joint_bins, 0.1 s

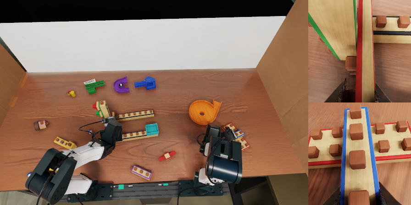R joints -16 83 12 24 37 38, 223 -428 33, 33 -75 -57, -92 -39 -1, 31. L joints -30 77 23 4 -24 -28, 296 170 52, 72 8 -69, 12 -99 1, 27. Camera -150 -30 964, 56 -2 -83, -4 -100 0

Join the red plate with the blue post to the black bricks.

128 123 131 120 129 129 0 128 128 128 128 128 128 0
